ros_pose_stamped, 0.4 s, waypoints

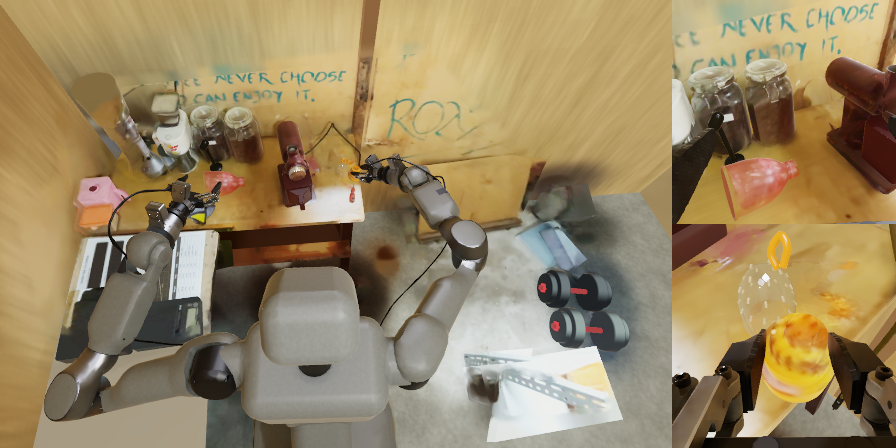R 779 -147 41, 56 60 -57, 73 -68 0, 42. L 544 332 313, 93 -25 -28, -26 -97 0, 100. Camera -155 -30 1235, 50 -2 -87, -3 -100 1
right_pose: {position: {x: 0.7790, y: -0.1470, z: 0.0408}, orientation: {x: -0.812, y: -0.352, z: -0.427, w: 0.185}}
right_gripper: {position: 0.0422}
left_pose: {position: {x: 0.5442, y: 0.3322, z: 0.3134}, orientation: {x: 0.792, y: -0.106, z: 0.596, w: 0.078}}
left_gripper: {position: 0.1004}

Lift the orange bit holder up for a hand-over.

right_pose: {position: {x: 0.7791, y: -0.1479, z: 0.0402}, orientation: {x: -0.814, y: -0.347, z: -0.428, w: 0.182}}
right_gripper: {position: 0.0000}
